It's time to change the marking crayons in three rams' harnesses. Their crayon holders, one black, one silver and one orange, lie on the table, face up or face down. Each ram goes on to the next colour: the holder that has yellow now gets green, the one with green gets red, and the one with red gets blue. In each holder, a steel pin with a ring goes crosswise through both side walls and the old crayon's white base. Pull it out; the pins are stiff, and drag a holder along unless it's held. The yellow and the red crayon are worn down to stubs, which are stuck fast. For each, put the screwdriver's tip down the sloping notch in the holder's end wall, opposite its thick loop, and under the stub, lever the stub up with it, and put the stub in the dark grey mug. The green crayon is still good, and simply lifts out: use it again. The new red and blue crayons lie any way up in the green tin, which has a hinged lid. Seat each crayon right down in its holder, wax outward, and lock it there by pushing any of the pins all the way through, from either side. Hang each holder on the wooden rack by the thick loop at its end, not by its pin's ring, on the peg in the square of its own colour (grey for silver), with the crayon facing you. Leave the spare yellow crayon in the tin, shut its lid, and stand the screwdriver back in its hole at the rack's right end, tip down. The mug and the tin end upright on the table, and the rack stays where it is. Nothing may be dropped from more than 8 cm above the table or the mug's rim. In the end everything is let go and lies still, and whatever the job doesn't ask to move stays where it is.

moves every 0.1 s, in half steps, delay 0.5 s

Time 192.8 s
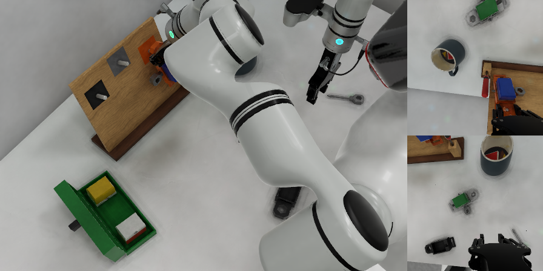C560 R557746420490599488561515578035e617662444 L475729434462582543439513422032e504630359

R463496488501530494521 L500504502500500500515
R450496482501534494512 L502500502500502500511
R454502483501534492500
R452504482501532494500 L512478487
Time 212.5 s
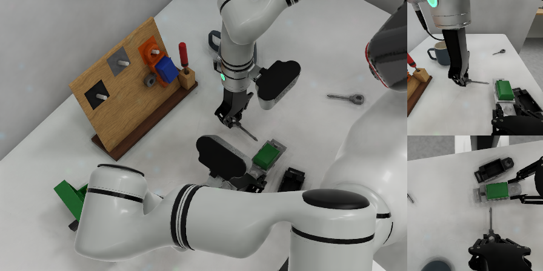C560 R514755410500600500425500434020e559650424 L522758380543571556579500439032e473654320

R543512509498536500490 L502512496498502500514
R543510507500536500490 L502504498498502500514
R544510505500536498490 L500500500500500500511e499502492
R544510501500536498490 L498502496e497504490
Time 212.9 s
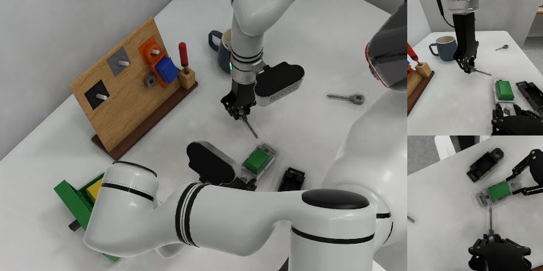C560 R519757416500600501409500458020e564651430 L520764380543571556579501438032e475658322

R544510499500536500490 L485488476
R545508495500534500490 L472468463496498502500
R545508495500536500490 L462472461486490502511
R545508495498536500490 L462488459473482503511
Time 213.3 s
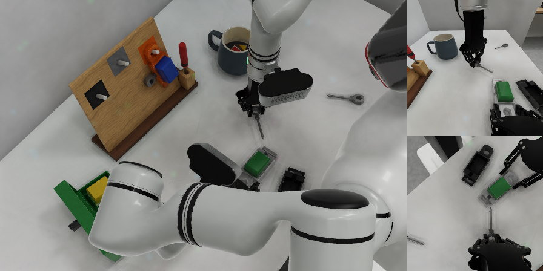C560 R528759417500600500401500485020e572654436 L521764381544570556578500438045e476658322

R547508493498534500490 L466494460470478503507
R545508491500536500490e542522507 L466494464472478503500e486456484
R546508489500536498490e542526503 L466494466472478503500e488460485
R544506489500536498490 L466496464471478505500
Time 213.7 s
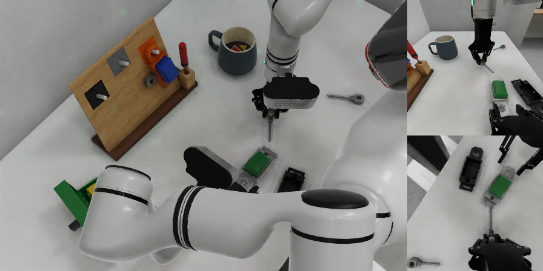C560 R536761417500600500401499514020e579656439 L517760374543573553580497440049e473653319

R540506486498532500490 L464496466473478507500
R538506488498530500490 L464494466473476505500
R529508493500522500490 L460494465473476507500
R517510494500512500490 L459494469475476509500
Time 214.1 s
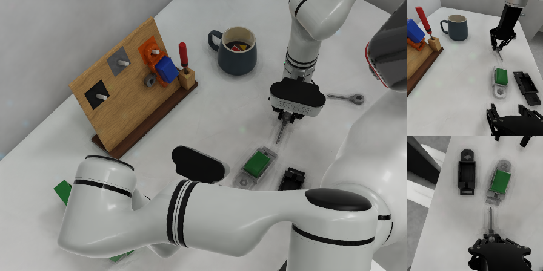C560 R545762415500600501409500541020e587659442 L512759366535584542589485456056e469643317

R511516495 L457492469477472509500
R505520494 L454494461479470510500
R503514494498500498514 L446496462483470512500
R503504494500500500514 L443496467485470512500e497492473
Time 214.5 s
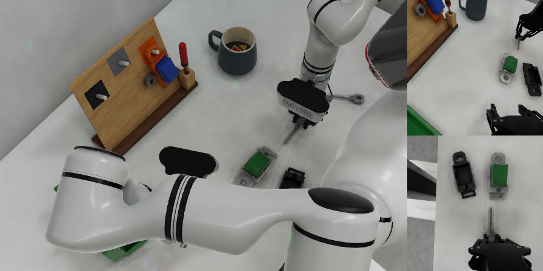C560 R552763413499600500420500560020e593663442 L505758359525592529595482475056e468637315

R503500494500500500510 L443494471490468513500e497496472
R504498496 L442492481494468513500
R504478496 L442494483498468514500
R502456496 L441492487502466514500
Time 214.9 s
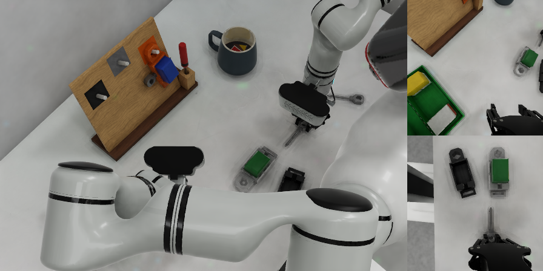C560 R553766414500600500421500562022e595664441 L496757353514597520599486499056e467634309

R496462496498500500516 L443494487507468513500
R497478494498500502516 L443496491509468511500
R479484473491500505510 L444496494509466511500
R461486457485500508500 L446494498511466511500
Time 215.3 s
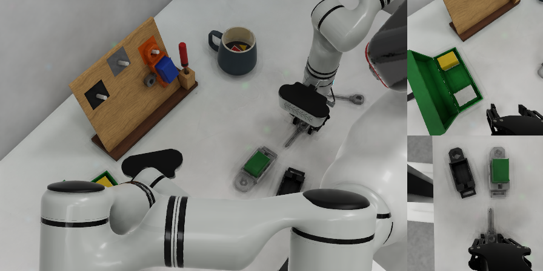C560 R553765413500600501421500562032e595664441 L485755350501599517597495524056e466634302

R448488446483500512500 L454496501511472509500
R450490444483500512500 L462498502509476507500
R456492449485500510500 L466498502509478505500
R457492453487500511500 L480500500504488502500
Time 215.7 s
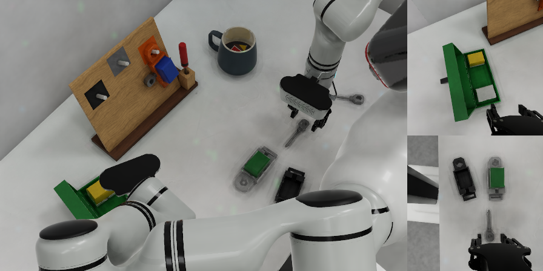C560 R551759411498600498421500562048e594662443 L473753349488597522588500547056e467638293

R459490453487500511500 L493502495
R465492458487500509500 L496498500
R472494467489500505500 L494498499
R486496480494500503500 L494498499
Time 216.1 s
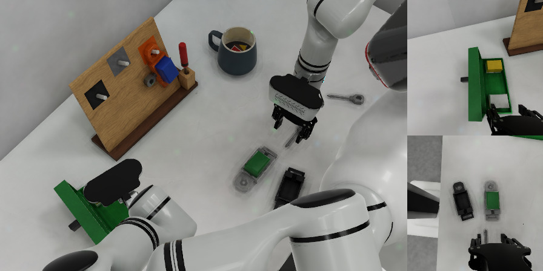C560 R540756402489599487422500562048e593663441 L466752351479594527578499563056e468642288

R488496481496498504500 L494498499
R488496481494498503500 L494498499
R486496480494500503500
R490498483
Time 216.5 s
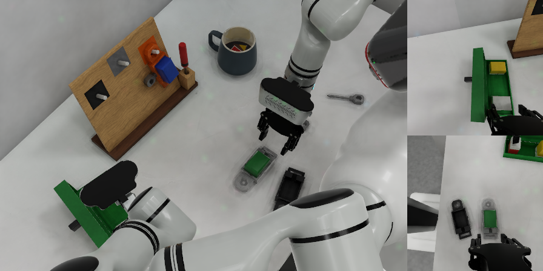C560 R533755394483596480422500562048e591665440 L465753350479594526577499564056e469643287

R492498483496500502500
R489498487
R491498487496500502500
R492496485
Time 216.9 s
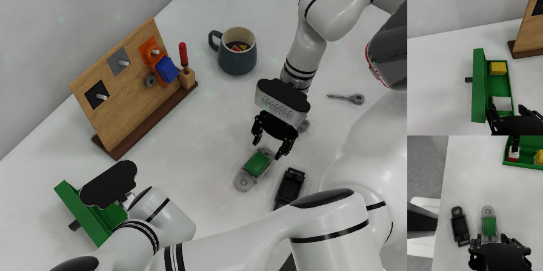C560 R530754392481595476421499562048e591665439 L465752350479594526577500564056e469643287

R495498487496500502500
R497498492
R501500494
R500500496
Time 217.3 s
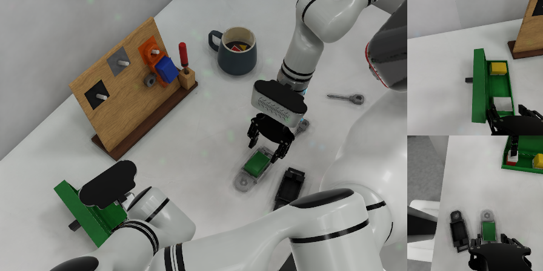C560 R528754390480595475421499562048e590666438 L465752350479594526577500564056e469643287

R502500496
R503500494
R502500496
hold
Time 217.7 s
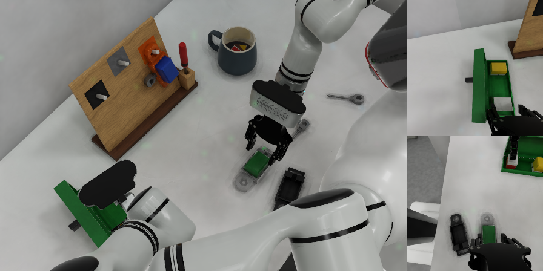C560 R527754389479594474421500562048e590666438 L465752350479594526577500564056e469643287

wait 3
R494518495 L495520506
R489536493500496500500 L491540511
R491538493 L499544512
R493530491 L503538512
R497516494 L503522506
R498506498 L506508503
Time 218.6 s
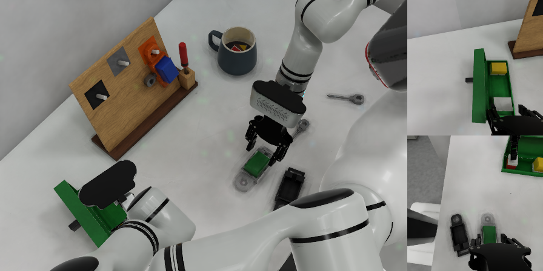C560 R526755388479594473421500562048e589667437 L463754351478594526577501564056e469644287

R500502502502500500473 L506502501500500500480
R500502502502500500473 L504502500500500500480
R500502502500498500483 L506502501500500498487
R500502502500500500489 L504502500502500498489
